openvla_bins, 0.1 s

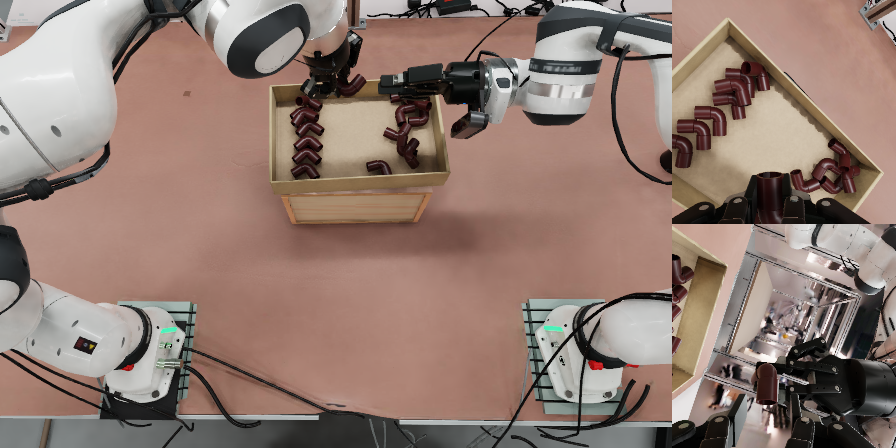R 91 -257 743, -100 2 1, -1 2 -100, 40. L 6 -259 755, 17 12 98, 66 -75 -2, 23. Camera 1047, -2 -32 -95

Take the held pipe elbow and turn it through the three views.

128 128 128 128 128 128 116 128 128 128 128 128 128 0
